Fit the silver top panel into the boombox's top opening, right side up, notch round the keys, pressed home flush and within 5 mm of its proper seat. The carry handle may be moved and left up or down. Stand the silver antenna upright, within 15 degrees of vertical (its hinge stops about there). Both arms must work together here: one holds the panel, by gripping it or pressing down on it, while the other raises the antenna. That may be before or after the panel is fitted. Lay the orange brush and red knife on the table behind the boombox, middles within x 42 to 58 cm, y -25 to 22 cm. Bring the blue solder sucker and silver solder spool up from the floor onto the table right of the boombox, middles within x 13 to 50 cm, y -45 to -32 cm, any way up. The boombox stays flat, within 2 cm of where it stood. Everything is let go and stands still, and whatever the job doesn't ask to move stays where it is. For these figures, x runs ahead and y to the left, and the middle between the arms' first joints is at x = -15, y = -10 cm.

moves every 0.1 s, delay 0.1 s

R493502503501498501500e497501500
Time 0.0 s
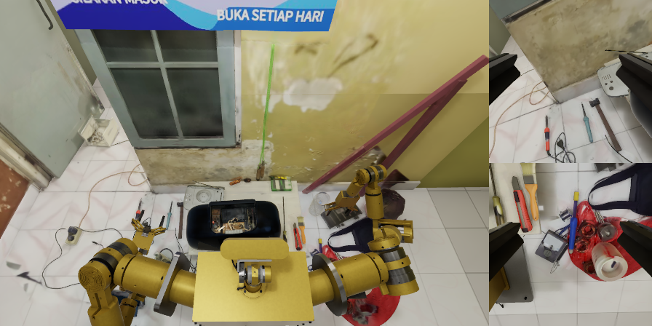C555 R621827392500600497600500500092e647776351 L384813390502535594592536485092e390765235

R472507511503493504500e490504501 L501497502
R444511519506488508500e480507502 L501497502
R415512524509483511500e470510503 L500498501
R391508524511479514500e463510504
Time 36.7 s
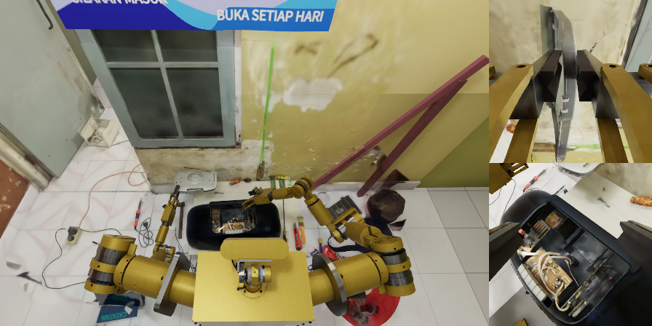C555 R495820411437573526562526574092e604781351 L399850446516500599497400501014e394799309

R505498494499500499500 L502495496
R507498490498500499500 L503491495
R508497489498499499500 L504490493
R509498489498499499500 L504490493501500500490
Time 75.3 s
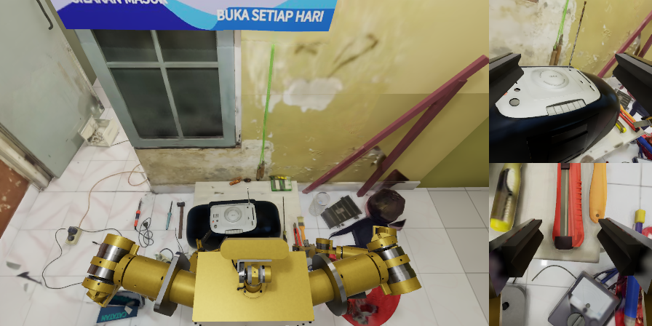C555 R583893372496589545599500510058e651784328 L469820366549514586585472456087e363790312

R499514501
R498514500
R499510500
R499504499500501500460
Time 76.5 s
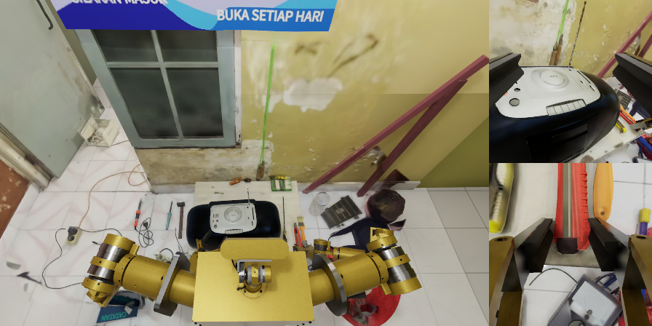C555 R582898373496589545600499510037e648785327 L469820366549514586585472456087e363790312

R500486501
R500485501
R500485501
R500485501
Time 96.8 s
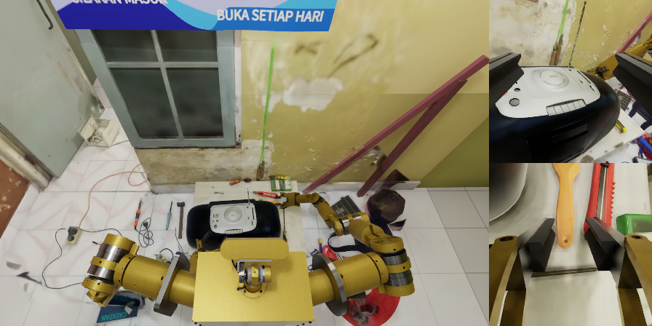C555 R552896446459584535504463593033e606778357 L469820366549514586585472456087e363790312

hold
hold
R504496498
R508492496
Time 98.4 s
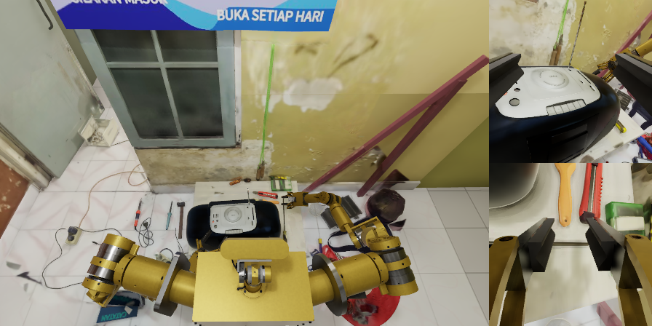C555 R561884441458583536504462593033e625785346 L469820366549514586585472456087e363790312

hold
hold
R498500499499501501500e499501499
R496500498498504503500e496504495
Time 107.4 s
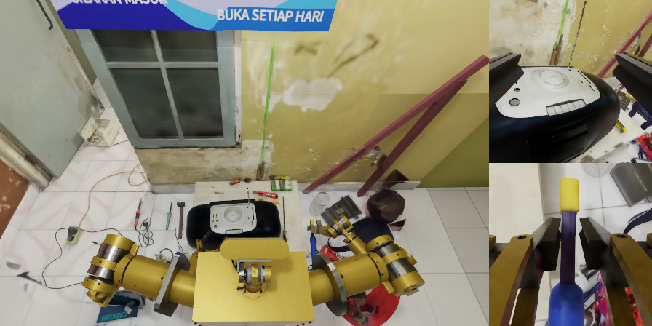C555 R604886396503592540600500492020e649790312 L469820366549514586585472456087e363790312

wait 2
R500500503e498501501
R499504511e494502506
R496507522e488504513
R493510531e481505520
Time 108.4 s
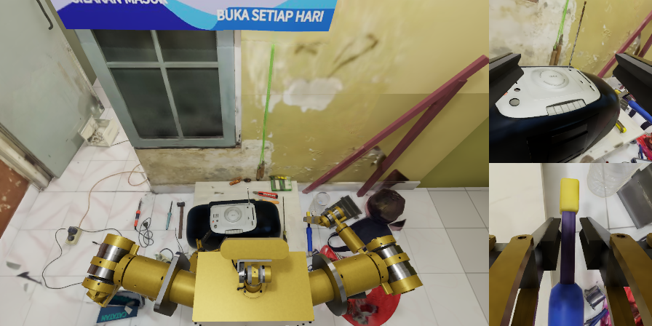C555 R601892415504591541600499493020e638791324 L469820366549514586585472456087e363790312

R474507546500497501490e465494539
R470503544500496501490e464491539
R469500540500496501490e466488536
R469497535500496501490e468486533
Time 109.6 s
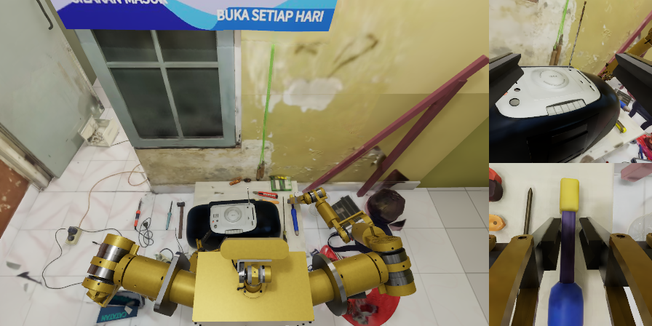C555 R579894445498591540600499506019e612782351 L469820366549514586585472456087e363790312

hold
R500506500500501501490
R500512500
R499512499
R498506500500500500516
R499501500501500500516
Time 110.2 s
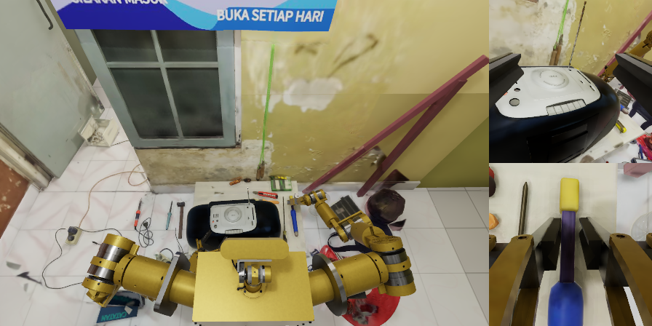C555 R579898445498591540600500505020e610782352 L469820366549514586585472456087e363790312

R499500500500500500515
R500501500500500500505
hold
hold
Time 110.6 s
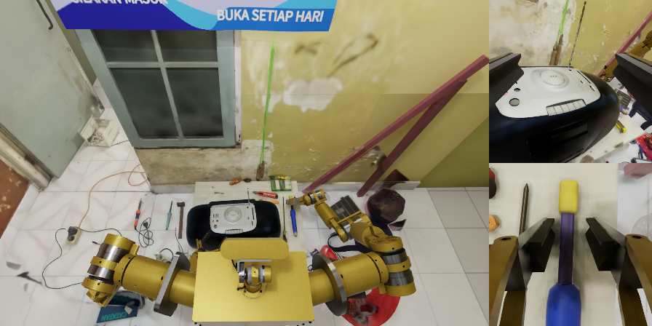C555 R579898445498591541600500505033e610782352 L469820366549514586585472456087e363790312

hold
R500494499500500500529
R500488498500500500529
R501486499500500500521
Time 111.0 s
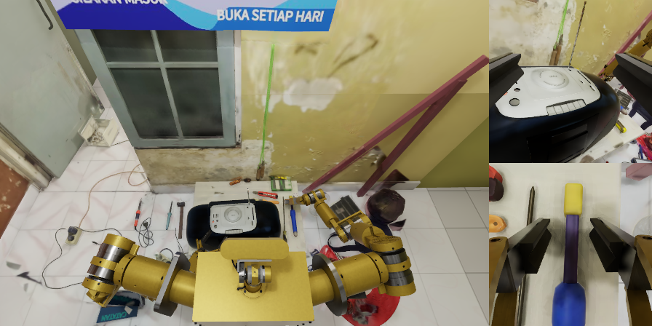C555 R577896445498591541600500505050e611782352 L469820366549514586585472456087e363790312

R502486500500500500505
R501486500
R501486499
R501486499
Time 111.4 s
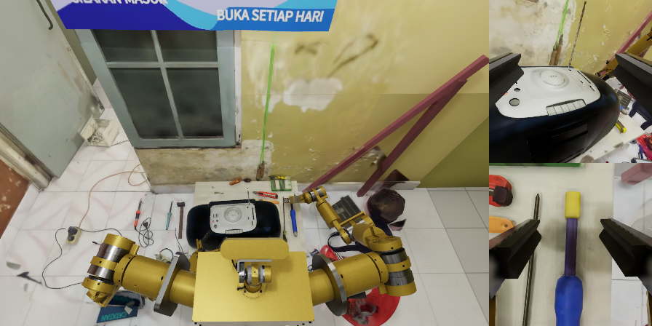C555 R578890445498591541600500505062e614783350 L469820366549514586585472456087e363790312

R501486500
R501492500
R501497500
hold
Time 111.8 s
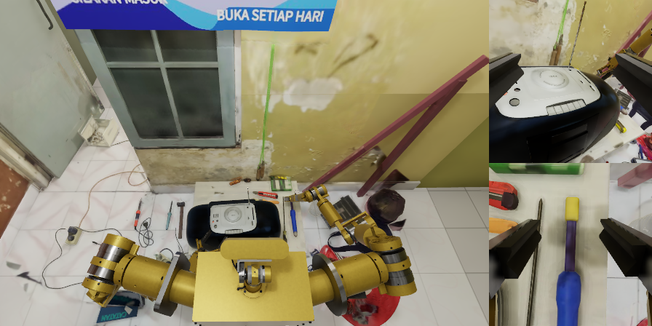C555 R578886444498591541600500505062e616783350 L469820366549514586585472456087e363790312

hold
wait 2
R503500501501499500500e505500500
R511497504503496499500e518499499
R524495503504492497500e536496499
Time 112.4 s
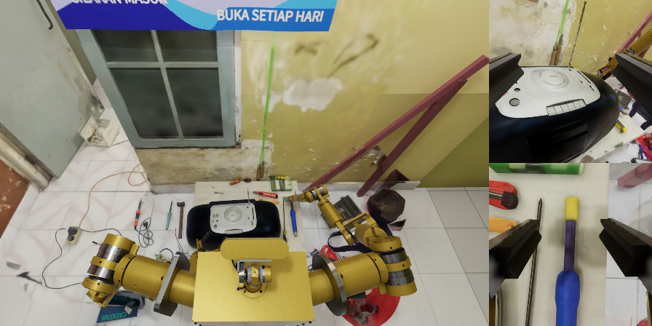C555 R578885445497591542600500507062e619783349 L469820366549514586585472456087e363790312

R534496498505489496500e552491498
R542499485503486495500e564485495
R548504466500484495500e571477493
R553509447496483495500e574469490
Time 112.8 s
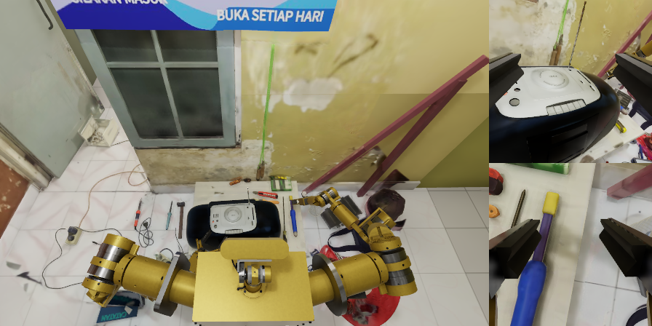C555 R589884440492589546597496524062e639779348 L469820366549514586585472456087e363790312

R560513428492485494500e571461488
R564514414489488495500e565456487
R563511409487490496500e556454486
R560506415487494496500e544457487
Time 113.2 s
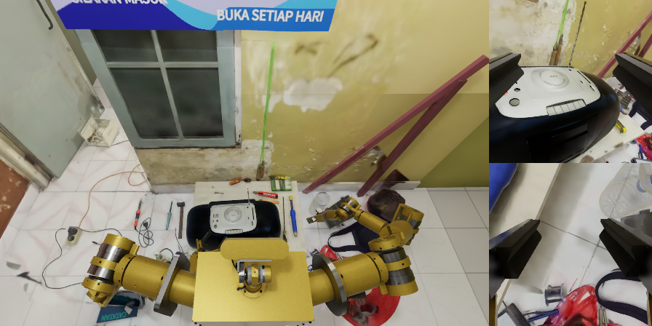C555 R610889410488594532590497544062e666764344 L469820366549514586585472456087e363790312

R547501432489497497500e531465490
R530499457493499498500e518478494
R514499483497500498500e507491498
R504499497
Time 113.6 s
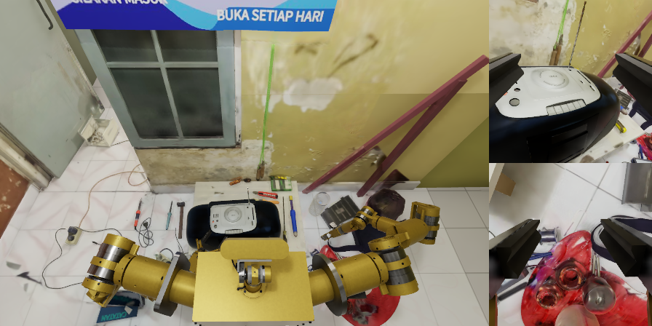C555 R625890386490598519588500548062e678752340 L469820366549514586585472456087e363790312

hold
hold
hold
R498505502500499501500e498504499
R493517504501499501500e492514498
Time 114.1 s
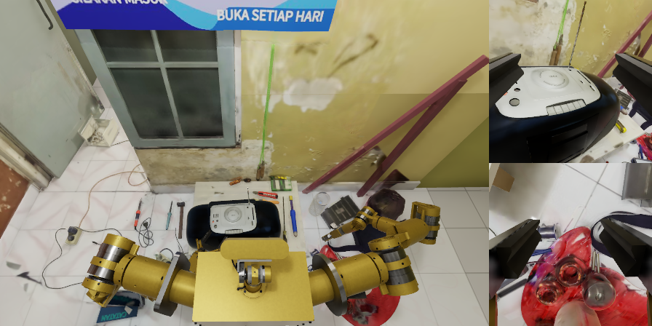C555 R626890386490598518587500548062e677753340 L469820366549514586585472456087e363790312

R488533506502499501500e483528496
R481548500501497502500e475539492
R480558492e468545488
R481562481499499501500e464546483
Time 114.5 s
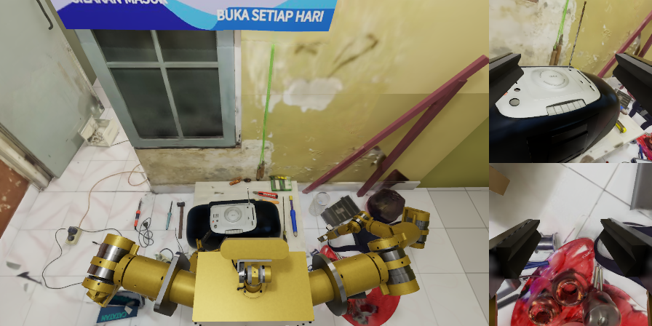C555 R622904388489597521586499552062e671764338 L469820366549514586585472456087e363790312

R482561469e464543479
R487554461498500500500e466536478
R490543462497500499500e472527481
R493526473e481517487
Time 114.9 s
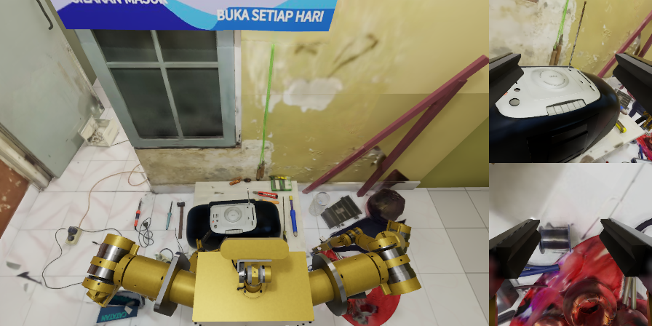C555 R618927378489597520585499553062e658779331 L469820366549514586585472456087e363790312

R495510488e492507494
R499503497
hold
hold
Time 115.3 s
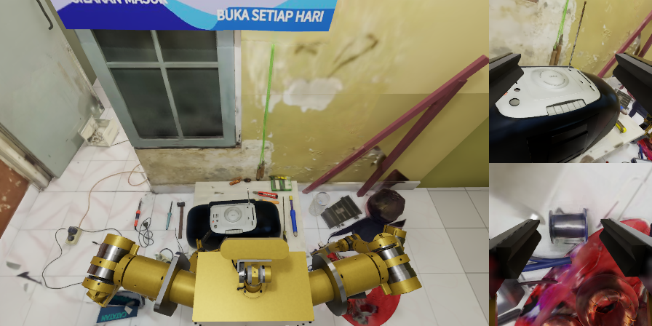C555 R617932373489598518585500553062e654783328 L469820366549514586585472456087e363790312

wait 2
R499506500500498499500
R499512500
R497514500500498500500
R497514500
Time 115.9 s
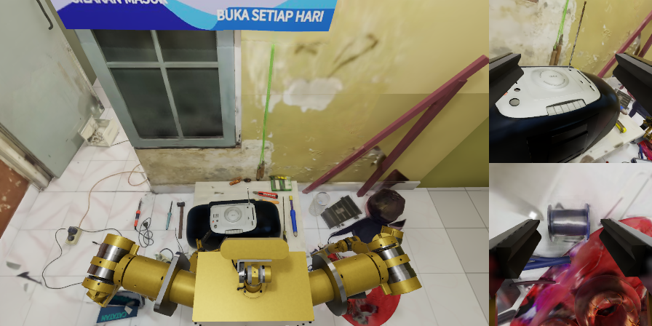C555 R617935372490598517583499556062e650784328 L469820366549514586585472456087e363790312

R498514500500499500500
R497513500
R497507499499500500460
R497502498499501500460
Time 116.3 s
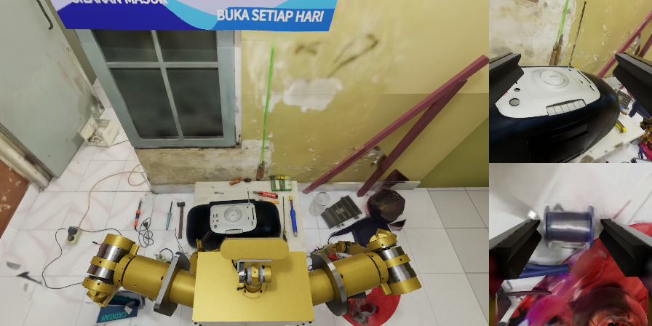C555 R616940372489598517582499558057e644788327 L469820366549514586585472456087e363790312

R500500500500500500460
R500500501500500500460
R500500500500500500460
R500500500500500500460
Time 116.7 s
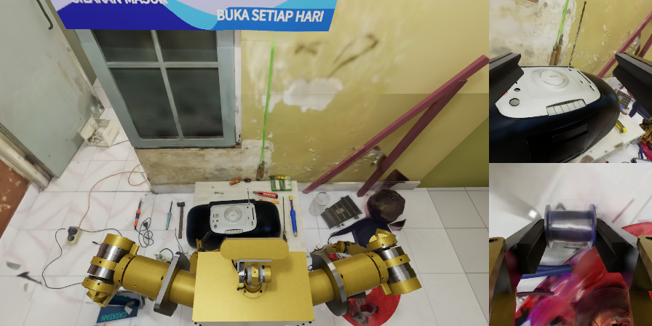C555 R616941372489598517582499557044e643788327 L469820366549514586585472456087e363790312

R500494500
R500488500
R502485502
R503485502
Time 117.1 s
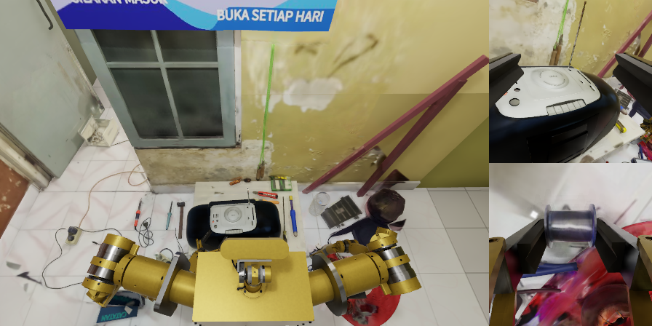C555 R614938371489598517583500556044e647786328 L469820366549514586585472456087e363790312

R502485502
R501485502
R502485502
R502485501
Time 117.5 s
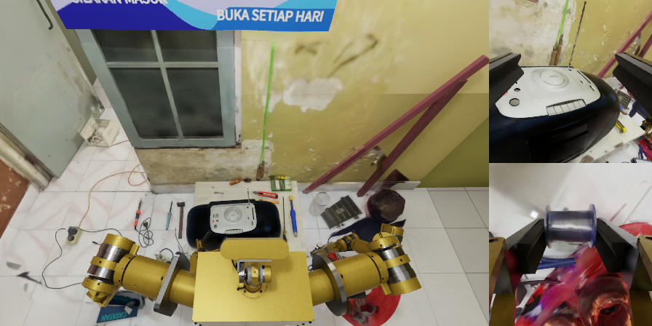C555 R614932372489598517582500557044e653782330 L469820366549514586585472456087e363790312

R502491501
R501497501
hold
hold
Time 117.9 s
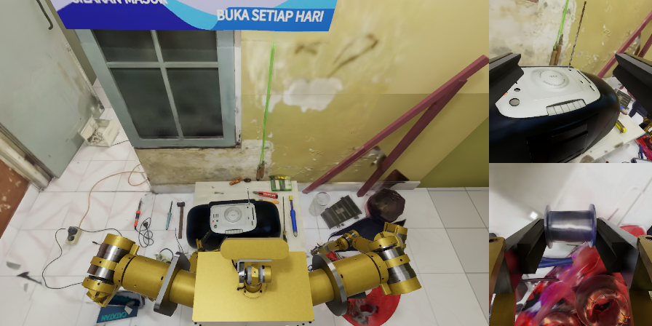C555 R615928373489598517582499557044e656780330 L469820366549514586585472456087e363790312

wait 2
R499497502e502498501
R495489505500500501490e506494504
R490479509500499502490e511489508
R488469512e516484511
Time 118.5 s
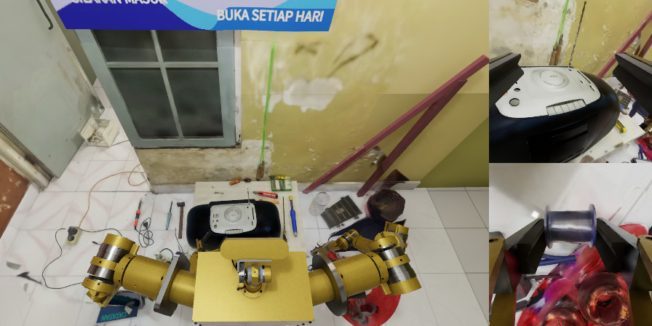C555 R613926372488598516582501557044e658779331 L469820366549514586585472456087e363790312

R488461512500499502490e519479514
R489455509e522475515
R496453505e522472514
R499452502501498499490e522471512
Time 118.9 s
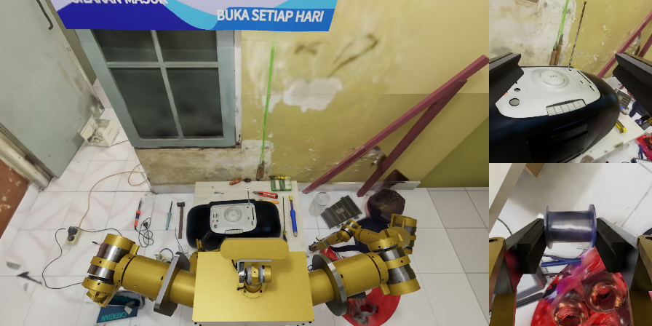C555 R608910375485598515582503557044e665770336 L469820366549514586585472456087e363790312

R503453498501499498490e520471511
R505457496e518473508
R506464496501500498490e515476506
R508473496e511482504
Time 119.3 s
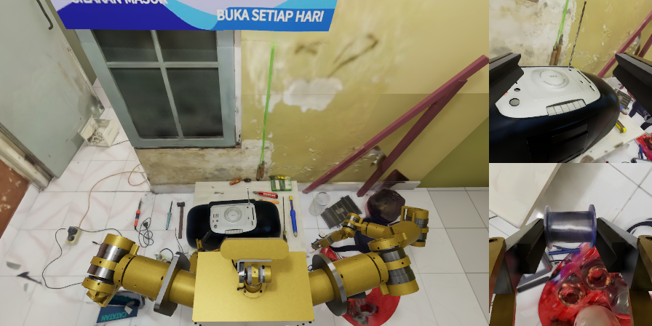C555 R608892373487598516582501557044e673760340 L469820366549514586585472456087e363790312

R504483498e507489502
R503493500e503495501
R501498500
hold
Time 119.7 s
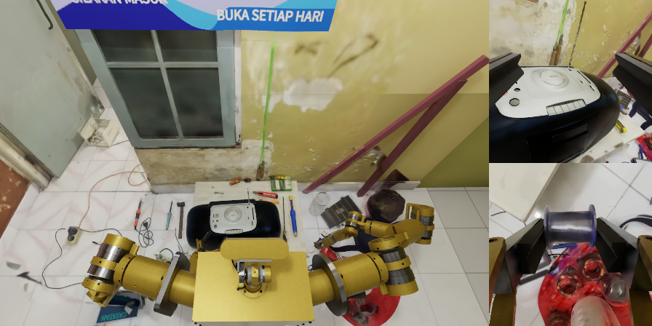C555 R610886372488598516582500557044e675755341 L469820366549514586585472456087e363790312

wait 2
R492503503e494508501
R473509507501500500490e480525502
R448514509e464541503
R433516506e453547502
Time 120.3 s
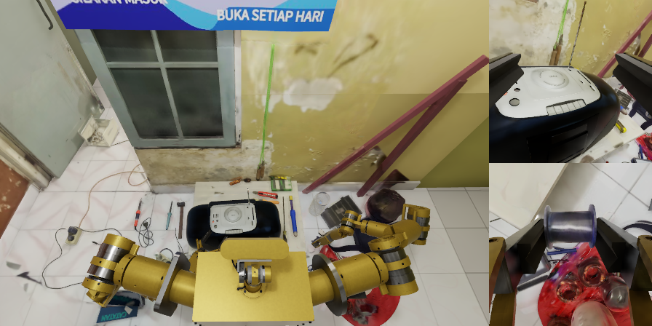C555 R604888375490598518582498557044e671760341 L469820366549514586585472456087e363790312

R435512502e453542500
R452506499499501502490e466528498
R476502498e484512499
R493501499
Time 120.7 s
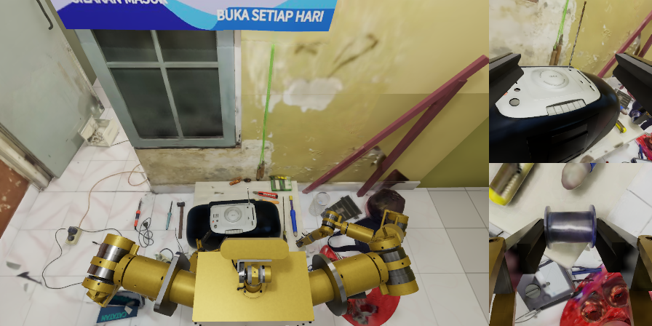C555 R584892376488598517582500557044e656774341 L469820366549514586585472456087e363790312

hold
hold
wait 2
R500506499
R499512499
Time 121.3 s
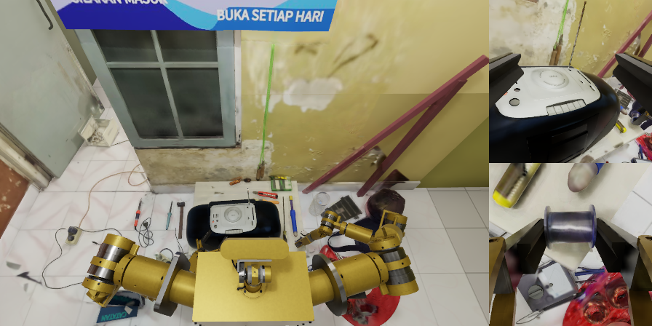C555 R583892376488598517583500556044e655775341 L469820366549514586585472456087e363790312

R500512498
R499506498500500500516
R500502499500499500516
R500500500500499500515
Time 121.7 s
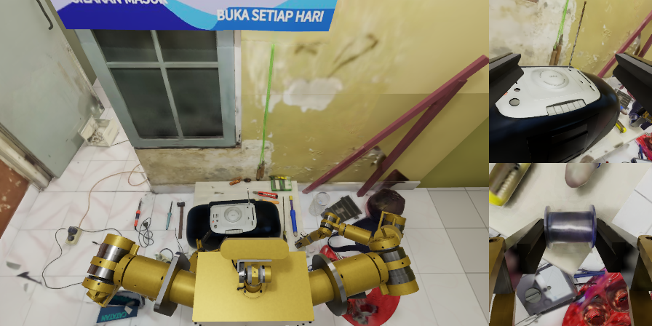C555 R583896376489598518582499557049e654776340 L469820366549514586585472456087e363790312

R500500501500500500506
hold
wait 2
R500494499500500500509
R500488499500500500509
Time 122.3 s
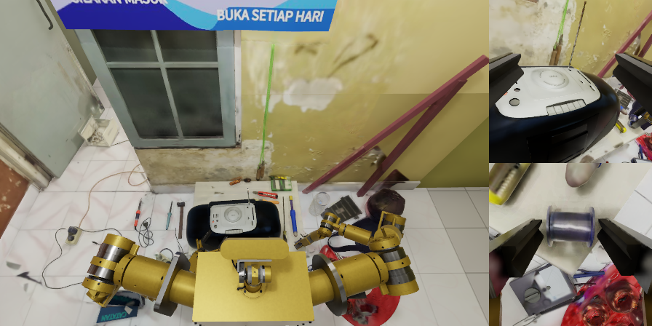C555 R583896376488598517582499557059e654776340 L469820366549514586585472456087e363790312

R500485500501500500507
R500485501
R500486500
R500486500
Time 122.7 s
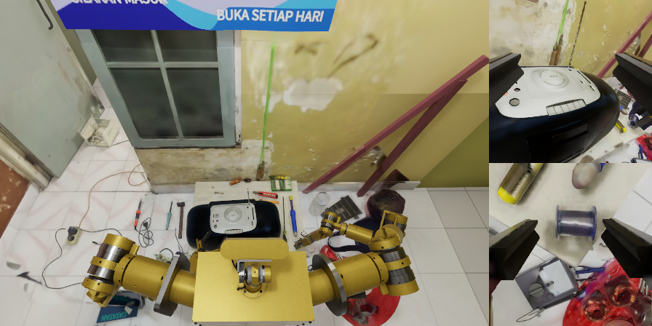C555 R583890375488598518582499557066e656775341 L469820366549514586585472456087e363790312

R501487500
R501487501500500500509
R500486501500500500509
R499485501500500500507
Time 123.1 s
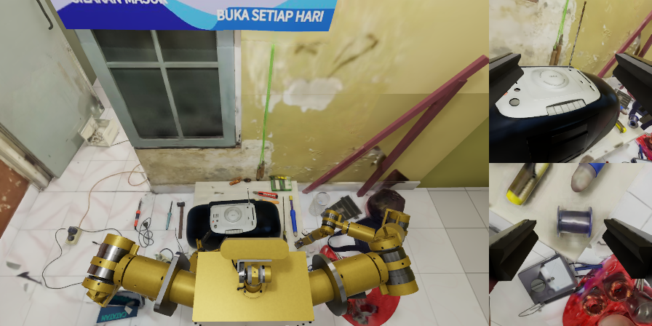C555 R583885375488598518582499557070e657773342 L469820366549514586585472456087e363790312

R500485500
R500485501
R500486501
R500487501
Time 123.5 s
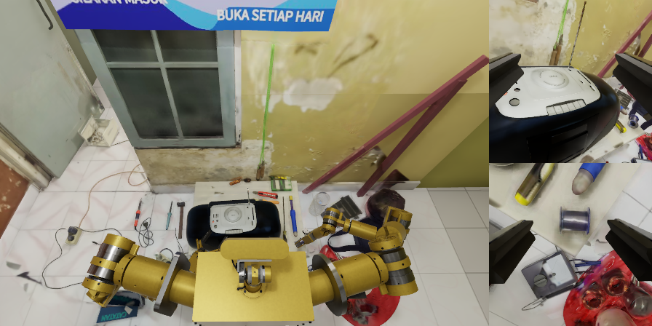C555 R583879374489598517582500557073e658771344 L469820366549514586585472456087e363790312

R500493501
R500498501
hold
hold
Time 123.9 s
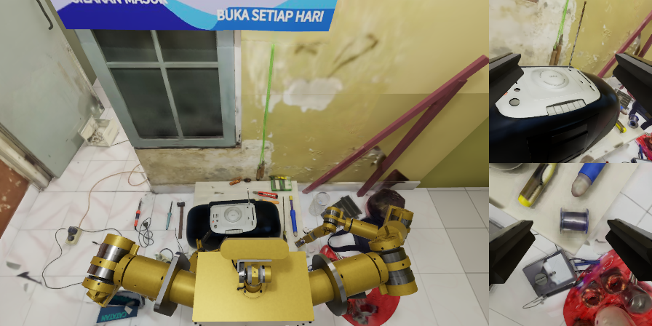C555 R583876374488598517582499557073e659770345 L469820366549514586585472456087e363790312

hold
hold
hold
hold
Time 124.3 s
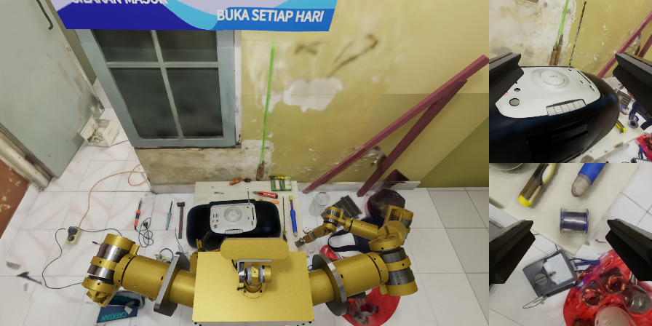C555 R583876374488598517582499557073e659770345 L469820366549514586585472456087e363790312

hold
hold
hold
hold
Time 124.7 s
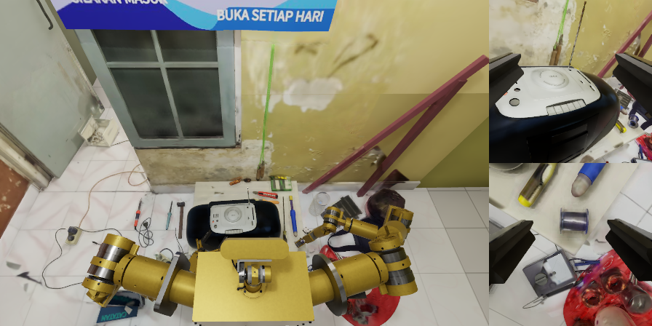C555 R583876374488598517582499557073e659770345 L469820366549514586585472456087e363790312

hold
hold
hold
hold
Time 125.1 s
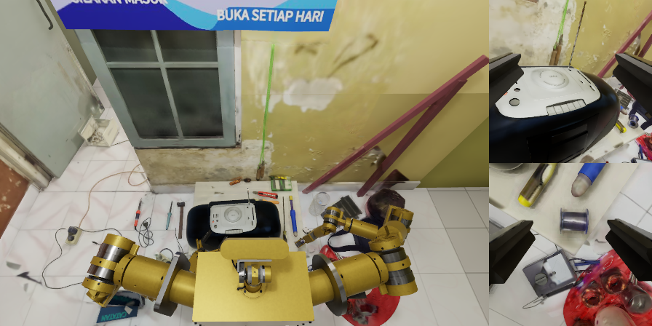C555 R583876374488598517582499557073e659770345 L469820366549514586585472456087e363790312

done
